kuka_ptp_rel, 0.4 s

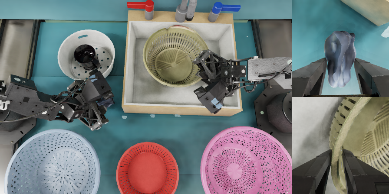R joints -13 -13 51 -24 30 -46, 116 -175 81, 30 34 -89, 55 70 45, 12. L joints -6 -3 50 40 29 -72, 29 146 47, 28 -36 -89, -83 -55 -5, 33. Camera -129 3 677, 28 0 -96, 0 -100 0

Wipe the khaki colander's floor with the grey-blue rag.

R: GRIP(0.0)
L: PTP_REL {A1 0.07, A2 -0.04, A3 -0.04, A4 -0.08, A5 0.01, A6 0.18}
L: GRIP(0.0)
